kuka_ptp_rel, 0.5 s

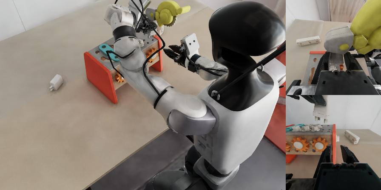R joints -19 -29 27 -37 39 32 -44, 336 -65 133, 97 20 -15, 20 -98 0, 23. L joints -103 29 -60 56 -47 30 -71, 390 -23 224, 13 -82 -56, -99 -16 1, 33. Camera -220 415 780, 52 -35 -78, -55 -83 0

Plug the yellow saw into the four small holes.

R: PTP_REL {A1 -0.10, A2 0.21, A3 0.02, A4 0.48, A5 -0.26, A6 -0.11, A7 0.29}
R: GRIP(22.8)
L: PTP_REL {A1 -0.18, A2 -0.11, A3 -0.03, A4 0.30, A5 0.05, A6 -0.03, A7 -0.18}
L: GRIP(18.0)
